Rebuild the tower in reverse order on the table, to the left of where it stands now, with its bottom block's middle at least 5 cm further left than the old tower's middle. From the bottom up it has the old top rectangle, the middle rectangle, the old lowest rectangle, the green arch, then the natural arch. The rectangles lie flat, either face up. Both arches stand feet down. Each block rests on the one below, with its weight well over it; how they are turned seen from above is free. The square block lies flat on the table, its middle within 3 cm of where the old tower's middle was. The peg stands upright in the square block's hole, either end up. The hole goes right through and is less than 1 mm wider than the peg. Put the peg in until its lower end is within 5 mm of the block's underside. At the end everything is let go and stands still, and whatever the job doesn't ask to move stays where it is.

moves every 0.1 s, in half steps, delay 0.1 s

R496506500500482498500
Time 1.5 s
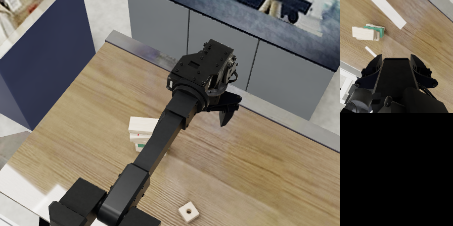C560 R519668341494600499400494494056

R488512499500464496500
R486514501500458496500
R484514499500458498500
R484514499500458496500
R486514497500460496500
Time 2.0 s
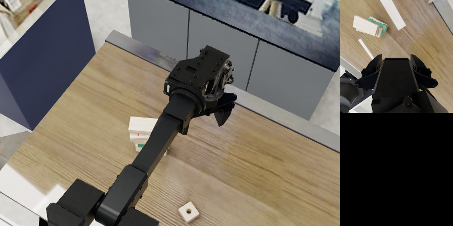C560 R519672341495600499405495468056

R486516499500460498500
R484514499500458498500
R484514499500458496500
R486514499500458496500
R486514499500458496500
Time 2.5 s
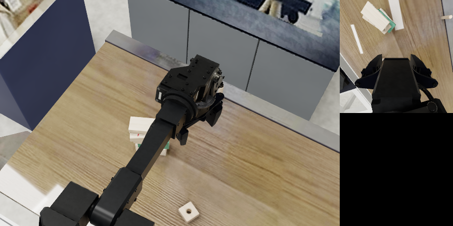C560 R516676340496600499422496438056

R484514499500460496500
R486514499500458496500
R486514499500458496500
R486516499500460498500
R484516499500458498500
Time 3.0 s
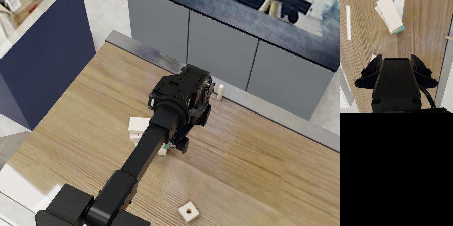C560 R515680340498600500448499415056

R484514499500462498500
R484512499500466498500
R488508499500472498500
R488508499500472498500
R488510499500468496500
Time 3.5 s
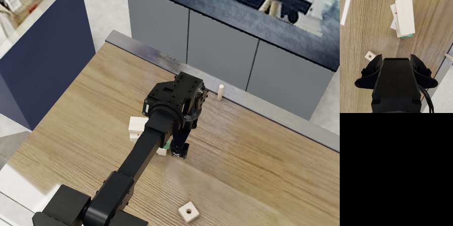C560 R513684340499600500473500404056

R488510499500472498500
R490504499500484498500
R494500499500494498500
R494498501
R494498501
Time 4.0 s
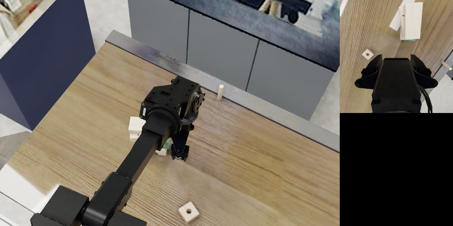C560 R512685340499600501485500401056

R494500499
R496500502
hold
hold
hold
hold
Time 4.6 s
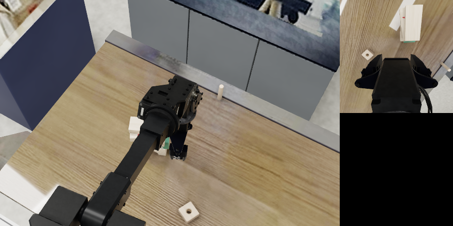C560 R511685340500600501487501401056

hold
R487498507498502502500
R475494514496504502500
R460490525
R449488532498498500500
R464494521
R468506519
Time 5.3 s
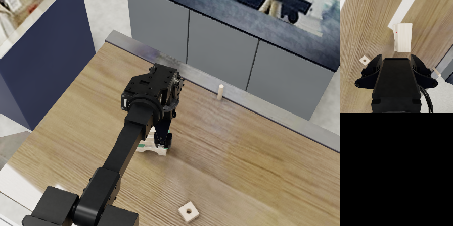C560 R504683345500600502489502401056

R472510520498502500500
R470510521
R472510518500500500500
R483506513
R492512505
